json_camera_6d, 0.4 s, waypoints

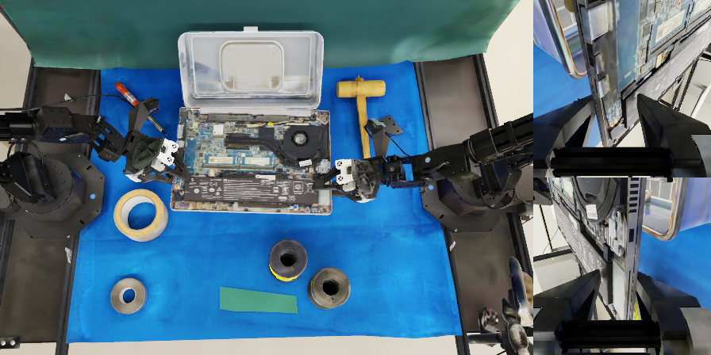R 113 23 920, -89 17 43, 46 30 83, 28. L -179 2 925, 73 45 51, 65 -24 -72, 33. Camera 1001, 1 -33 -94
{"right": {"position": [0.113, 0.023, 0.920], "rotation": [-0.014, -0.938, 0.347, 0.463, 0.302, 0.833], "gripper": 0.028}, "left": {"position": [-0.179, 0.002, 0.925], "rotation": [0.205, -0.862, 0.465, 0.650, -0.235, -0.723], "gripper": 0.033}}

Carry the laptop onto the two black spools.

{"right": {"position": [0.125, 0.134, 0.875], "rotation": [0.398, -0.864, 0.307, 0.419, 0.469, 0.777], "gripper": 0.000}, "left": {"position": [-0.134, -0.004, 0.919], "rotation": [0.618, -0.674, 0.405, 0.574, 0.035, -0.818], "gripper": 0.000}}
